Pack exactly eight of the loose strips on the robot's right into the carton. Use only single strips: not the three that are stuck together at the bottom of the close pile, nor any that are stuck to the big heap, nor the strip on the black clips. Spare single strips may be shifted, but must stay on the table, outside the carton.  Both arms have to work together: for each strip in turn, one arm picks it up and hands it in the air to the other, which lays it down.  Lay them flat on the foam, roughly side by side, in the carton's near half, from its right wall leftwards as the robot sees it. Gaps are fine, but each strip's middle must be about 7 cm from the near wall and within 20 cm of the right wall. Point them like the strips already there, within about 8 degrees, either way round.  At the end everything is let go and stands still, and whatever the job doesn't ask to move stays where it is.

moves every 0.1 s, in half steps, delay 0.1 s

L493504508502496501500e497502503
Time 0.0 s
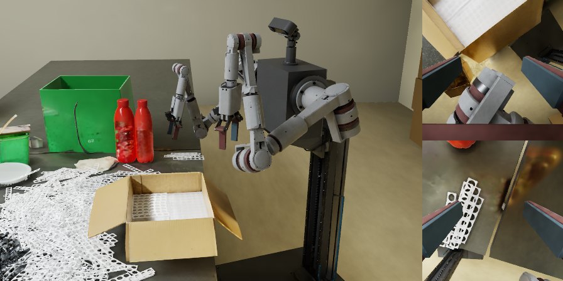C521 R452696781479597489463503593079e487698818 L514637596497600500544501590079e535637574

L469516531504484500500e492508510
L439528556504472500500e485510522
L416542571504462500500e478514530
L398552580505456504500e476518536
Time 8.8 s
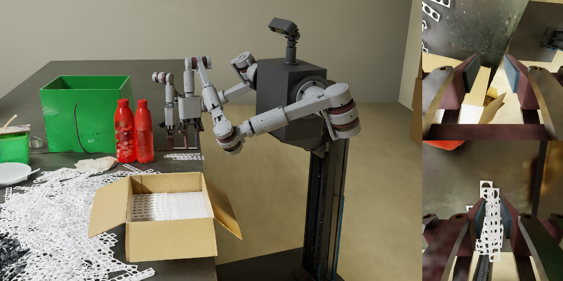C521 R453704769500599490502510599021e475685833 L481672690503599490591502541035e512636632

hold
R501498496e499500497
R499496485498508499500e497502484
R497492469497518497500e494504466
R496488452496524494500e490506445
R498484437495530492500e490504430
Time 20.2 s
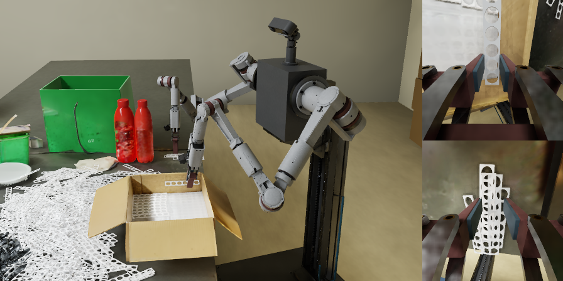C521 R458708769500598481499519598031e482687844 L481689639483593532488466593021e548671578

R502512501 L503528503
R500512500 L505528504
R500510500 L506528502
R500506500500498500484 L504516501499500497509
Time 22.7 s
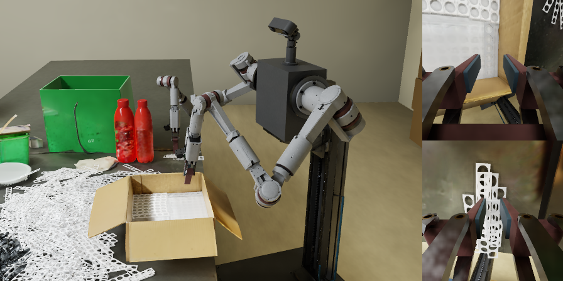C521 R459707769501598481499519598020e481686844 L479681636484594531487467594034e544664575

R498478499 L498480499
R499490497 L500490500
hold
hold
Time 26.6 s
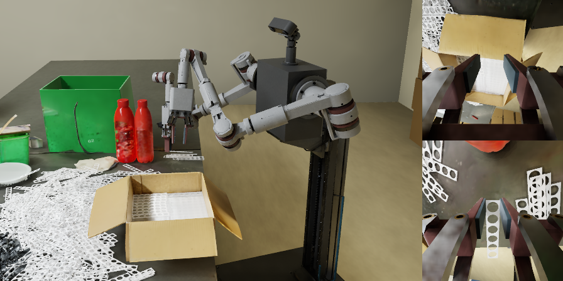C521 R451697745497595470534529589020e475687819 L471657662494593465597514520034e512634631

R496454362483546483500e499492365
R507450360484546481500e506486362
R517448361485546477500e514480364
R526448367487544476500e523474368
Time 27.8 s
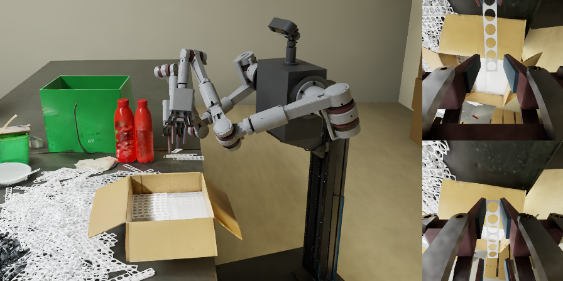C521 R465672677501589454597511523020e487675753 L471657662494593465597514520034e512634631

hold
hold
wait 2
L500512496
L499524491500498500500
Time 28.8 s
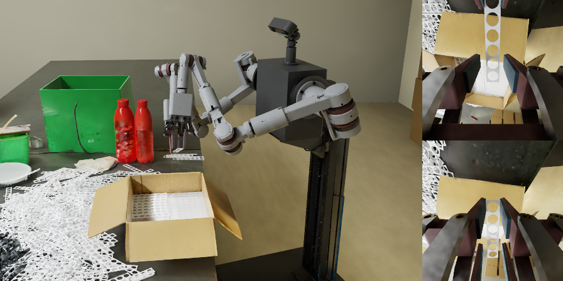C521 R465672677501589454597511523020e486674753 L470662660494593465597514520034e513638630

L500512496e504520506
L500506500502500501484
L500500500502500501484
L500500500500500500490
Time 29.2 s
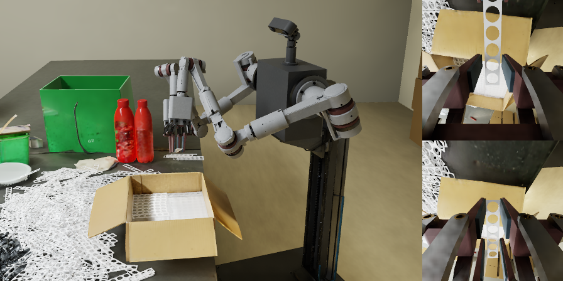C521 R465672677501589454597511522020e486674753 L470665659493593464597515521024e513641629

hold
hold
hold
R499498502500500500514
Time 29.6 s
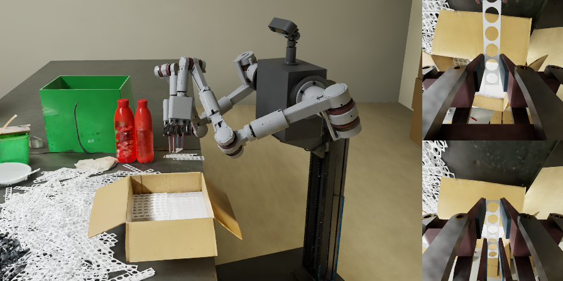C521 R465672677501589454597511522020e486674754 L470665659493593465597515521020e513641629

R499496504500500500512
R497494508500500500507
R498492510e482496515 L500500500
R498492512e481496516 L500498500
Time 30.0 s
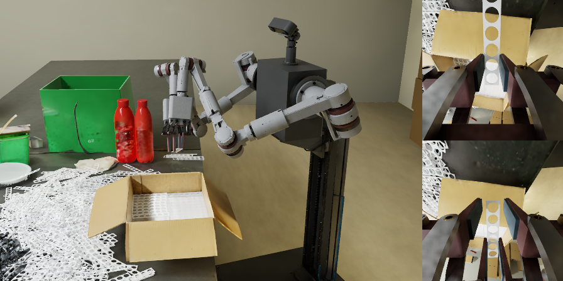C521 R465671678501589454597511523031e485674754 L470665659493593465597515521020e513641629

R495494513
R498492510
R499494508
R498494506 L500498500
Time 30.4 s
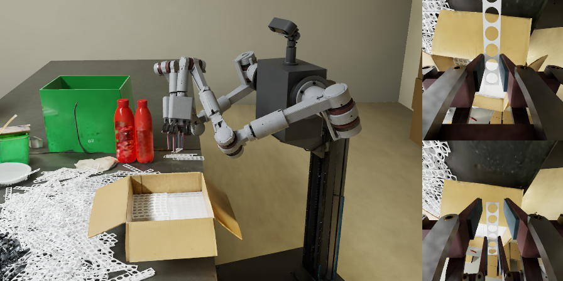C521 R465670680501589454597511523031e482673756 L470665659493593465597515521020e513641629

R498494506
R498496506
R500496506 Le501506509
R500496506e490498511 Le501506509
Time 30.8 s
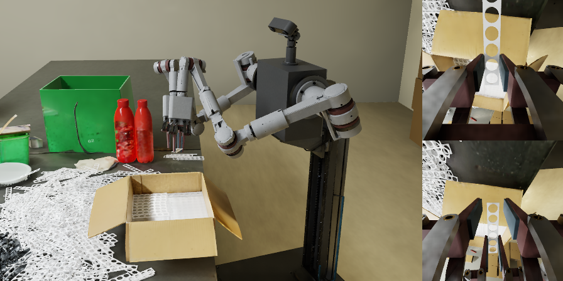C521 R464669681501589454597511523031e482672756 L470664659493593465597515521020e513640630

R499486502e487490506 L502492501
R497478501 L501480498
R500486500 L500488500
R500496500
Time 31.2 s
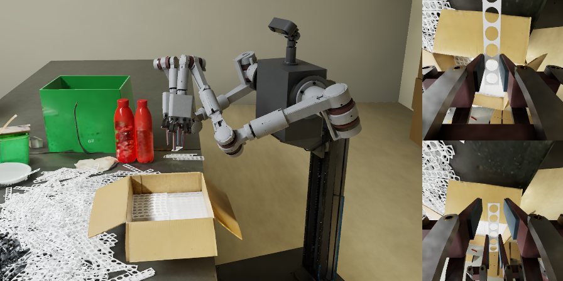C521 R464666682500589454597511522031e480670757 L470663659493593465597515521020e513640630

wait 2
L499500497500498500500e500502500
L500504494504492501500e502506494
L502510490509484505500e504514484
L501516485511478506500e506518477
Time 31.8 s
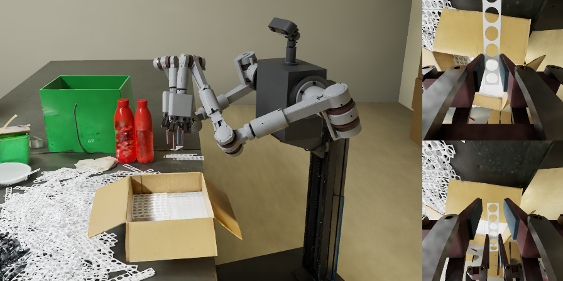C521 R464665682500589454597511522031e479670757 L470662659494594466595516526020e513641630

L501522479514470507500e508524467
L505524476515464510500e512528462
L507526470518460509500e514532456
L507526469520456510500e517534453
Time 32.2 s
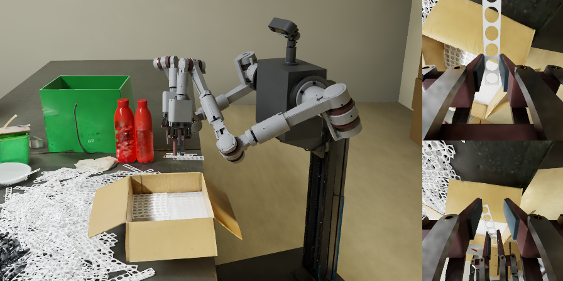C521 R464665682500589454597511522031e479670757 L471667654494597476585518550020e515646623

L507526464520452510500e521536450
L509526463520450510500e523536449
L512524462518450509500e528536448
L513522460519450507500e529536449
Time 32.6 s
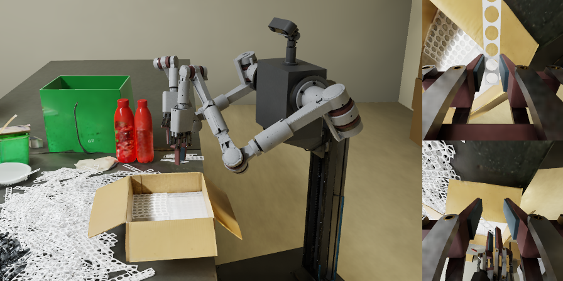C521 R464665682500589454597511522031e479670757 L472672647493599488558513580020e520653612

L515518461519448507500e531534452
L516516461519450507500e533532452
L516516463518452504500e532530454
L515514465514456503500e530524460
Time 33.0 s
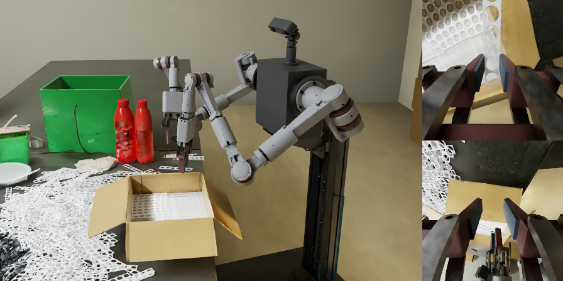C521 R464665682500589454597511522031e479670757 L476676640490600500522502597020e526660602

L514510469511462504500e528522465
L512508474512466502500e526518471
L510506478510474502500e522514476
L508504484506482502500e515510482
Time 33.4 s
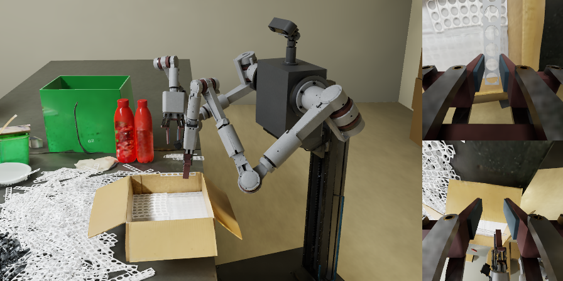C521 R464665682500589454597511522031e479670757 L478678634487599506494493600020e532664595

L506502489504488501500e510506491
L501500496e503502497
hold
hold
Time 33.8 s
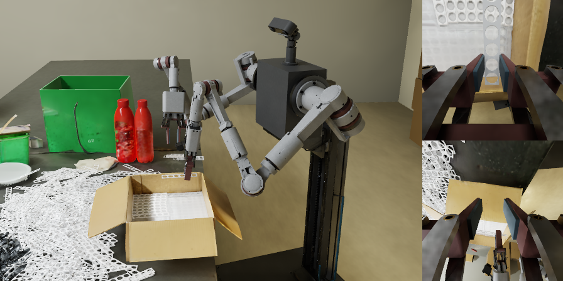C521 R464665682500589454597511522031e479670757 L479678632485599508487490599020e534666592

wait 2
R500502506499498502500e498504506
R498510523502488507500e493510519
R499522544505476515500e484516537
R502532565508468520500e477524556
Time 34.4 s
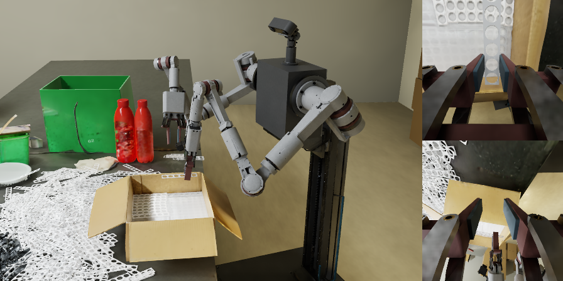C521 R464666685500589455594515529031e478671760 L479678632485599508487490599020e534666592

R503544584513458524500e476528570
R507556601516450525500e476532583
R515564614518444526500e478534594
R523572628523438525500e481532604
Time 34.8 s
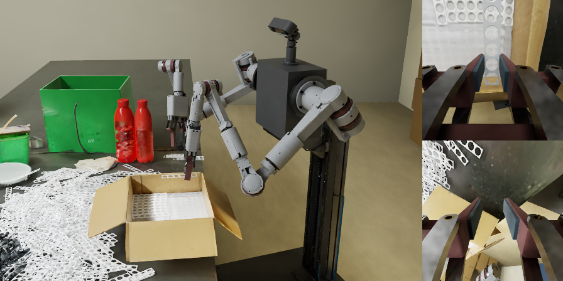C521 R466677704498593463573526563031e473677775 L479678632485599508487490599020e534666592

R531576635528436521500e486528608
R536574639530434517500e490524607
R538570640529434513500e497522606
R540564634529440509500e502518599
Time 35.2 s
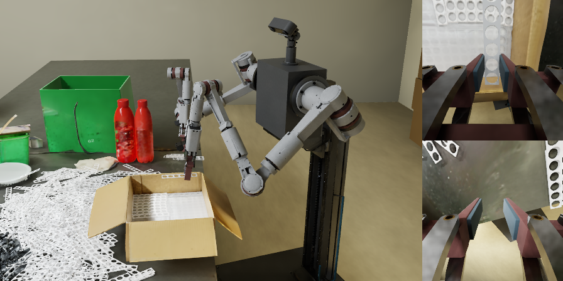C521 R474692734498598482527517595031e471683797 L479678632485599508487490599020e534666592

R538554621526448503500e506512588
R532542604523456500500e507508573
R525528577517466500500e506504553
R516516544509482499500e505502532
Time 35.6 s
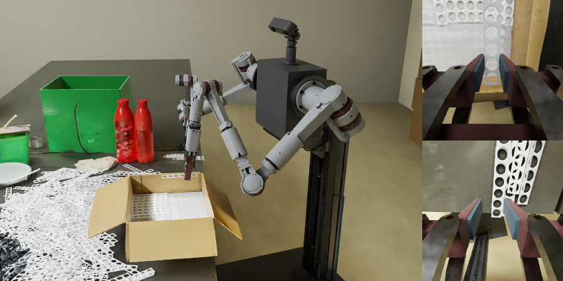C521 R482703758499600500489499599031e472685814 L479678632485599508487490599020e534666592

R505506517503494499500e502502511
hold
hold
hold
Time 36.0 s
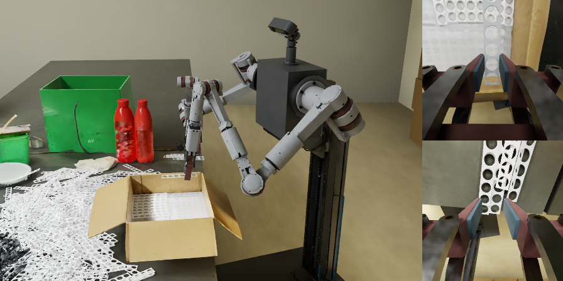C521 R484704762500600503483497598031e472686818 L479678632485599508487490599020e534666592

hold
R501504496500504500500 L504512501
R502508494500508500500 L506524502
R502510494500510500500 L506528502
R503510492500510500500 L505528504
R502506494500506500500e512514485 L506520502
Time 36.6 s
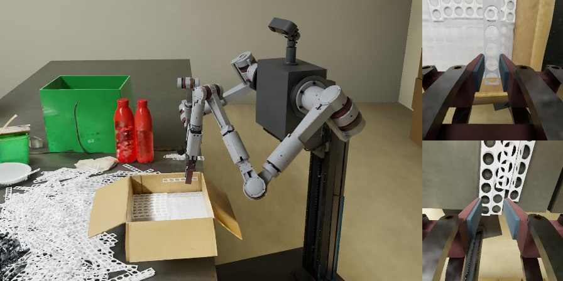C521 R484706761500600503489497599031e473687817 L480683633485599508487490599020e536669592

R502506494500506500500e514516484 L506520502
R503510491500510500500 L505524504
R503510492500510500500 L507528505
R503508492500510500500 L506528502
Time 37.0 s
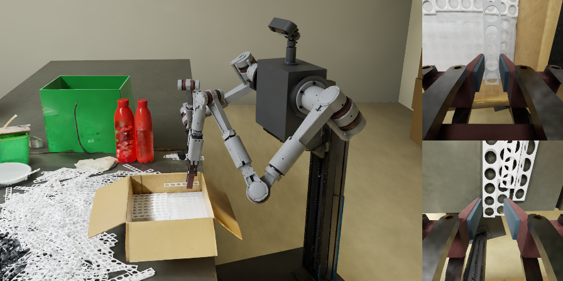C521 R484707760500600503495497600031e476689815 L481687633485599508487490599020e538672592

R502506494500506500500 L504520501
R501510498 L506518502
R500514500 L505524504
R500514500 L505528504
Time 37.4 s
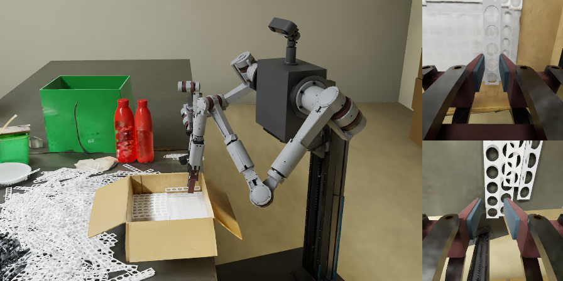C521 R485709759500600503499497600031e477691815 L482692634485599508487490599020e541675591

R500514500 L508528503
R499510502 L506520502
R499504502500500500485 L502508501500500500509
R500502500500500500485 L500500500500500500509
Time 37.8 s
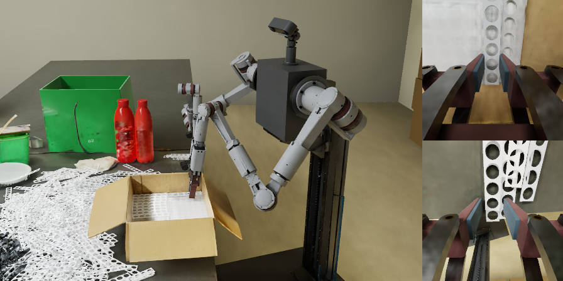C521 R485711759500600503499497600029e478691817 L483697634485599508487490599021e543678591

R500502500500500500490 L500500500500500500506
R503502499e507506494
hold
hold
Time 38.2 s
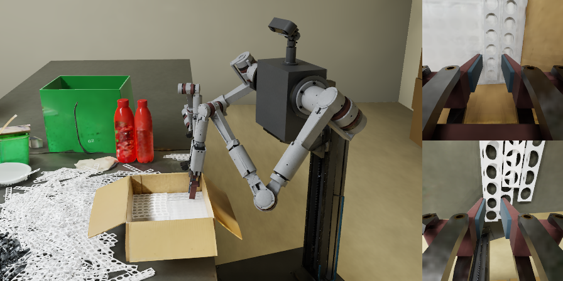C521 R484711759499600503499497600020e478692817 L483697634485599508487490599028e543678591

R500500500500500500506 L496488499
L493478495
R500498500 L491474495
L491474495
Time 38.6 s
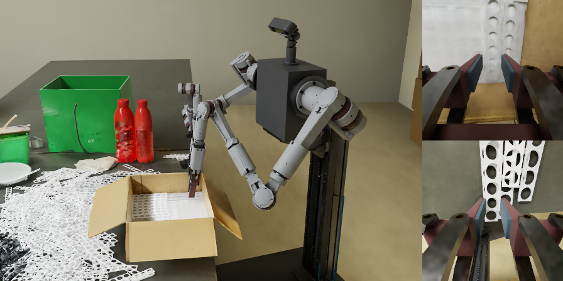C521 R484711759499600503499497600020e478692817 L482695633486599508487490599028e542677591

L492480497
R500498500 L494482498
L495480496
L493480495
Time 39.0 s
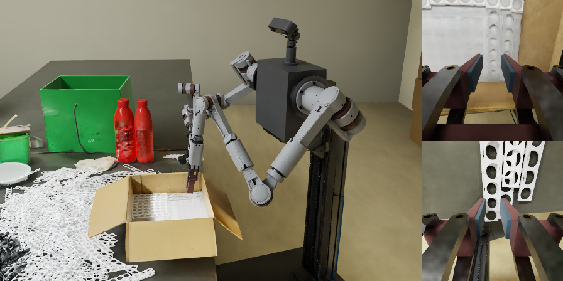C521 R484711759499600503499497600020e478692816 L481690633486599508487490599028e540674591

R500498500 L492482497
L494482498
L495484496
L494488498
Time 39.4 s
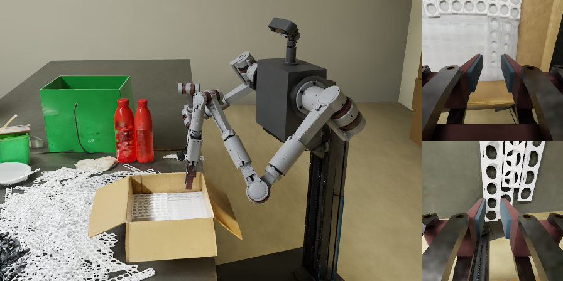C521 R484711759499600503499497600020e478692816 L480686632486599508487490599028e538671591

R500486500 L498482499500500500507
R500474500 L500476500500500500507
R499472497 L499472502500500500505
R499472497 L500472500
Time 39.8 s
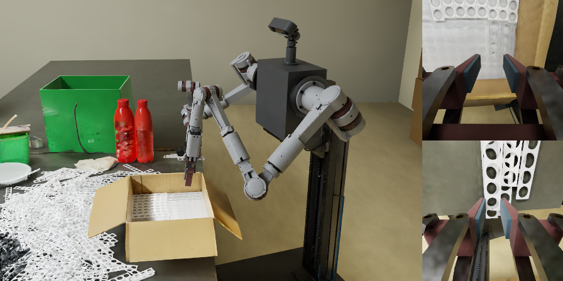C521 R485708759500600504499496600020e477691814 L480682632486599507487491599034e536668591

R501480498 L498480499
R501492498 L497492501
hold
hold
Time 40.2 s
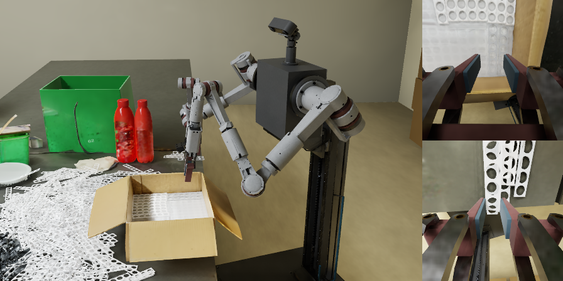C521 R485705759500600503499497600020e476690811 L480679632486599508487491599034e533666593

hold
L494496511501498498500e491492507
L484486539500492496500e473476528
L470474574499482491500e450456554
L463464606497476490500e435436578
L464454621493472491500e433420595
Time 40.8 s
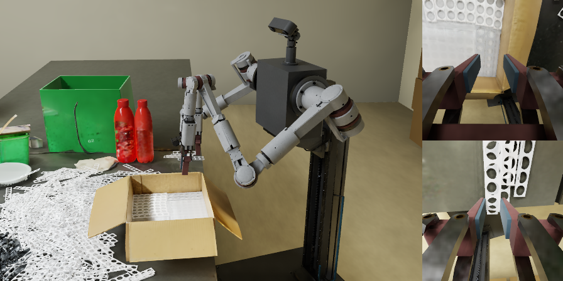C521 R485705759500600503499497600020e476690811 L475675643490599506475492596034e526659601

L471450626488470491500e438410605
L481448621482470496500e449406605
L489452605481474499500e462414597
L494462579485480501500e478432577
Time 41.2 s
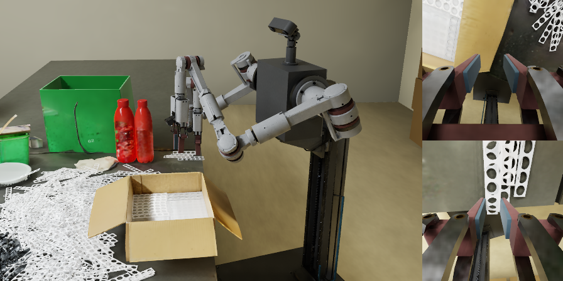C521 R485705759500600503499497600020e476690811 L469665669495600494452503588034e515642621

L498476546491486501500e490460545
L500490517e496486518
hold
hold
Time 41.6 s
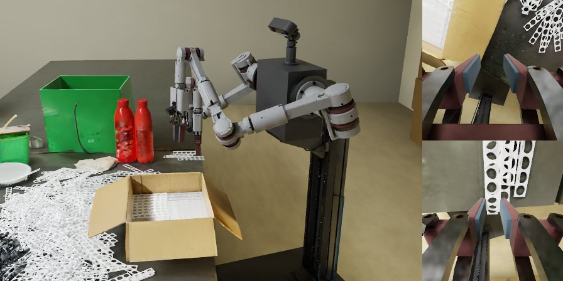C521 R485705759500600503499497600020e476690810 L469661678496599488445507583034e512633631

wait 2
R498496489498498499500e500500489
R493488455493490502500e499498463
R488476410485482505500e500494430
R489464374479474509500e505490400
